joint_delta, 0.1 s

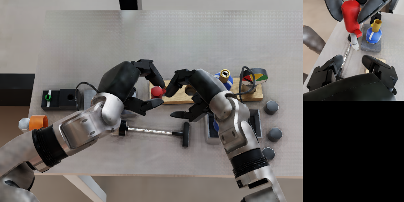R joints -27 -13 16 16 -23 20 22, 327 -21 93, -21 79 -57, 97 24 -1, 38, tips -13 59 130, -14 105 127, -47 42 59. L joints -50 44 -54 -19 -42 48 33, 318 9 170, -2 -77 -64, 99 -9 8, 21, tips 6 70 123, 7 98 130, 45 42 56. Camera 8 -4 865, 39 4 -92, 2 -100 -3

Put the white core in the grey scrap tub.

R498505503500499500498505 L500500500500500500500484i500500500m500500500
